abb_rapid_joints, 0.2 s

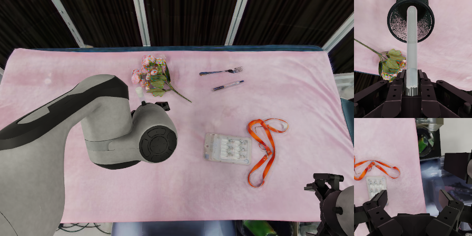R joints 0 -40 0 -152 1 113 44, 337 -248 311, 1 0 -100, -100 -1 -1, 85. L joints 16 5 -24 -137 71 155 34, 569 182 190, 52 30 -80, -50 86 0, 20. Camera 307 28 850, 35 7 -94, 16 -99 -2
T_ROB_R: MoveAbsJ [-0.1,-39.7,0.2,-152.5,0.5,113.3,44.2], vmax, fine, tool0;
T_ROB_R: g_MoveTo 84.9;
T_ROB_L: MoveAbsJ [15.5,4.5,-24.4,-136.8,70.9,154.7,33.8], vmax, fine, tool0;
T_ROB_L: g_MoveTo 19.6;

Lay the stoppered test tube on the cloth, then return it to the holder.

T_ROB_L: MoveAbsJ [15.4,7.9,-24.1,-135.8,75.6,154.7,29.4], vmax, fine, tool0;
T_ROB_L: g_MoveTo 0.0;
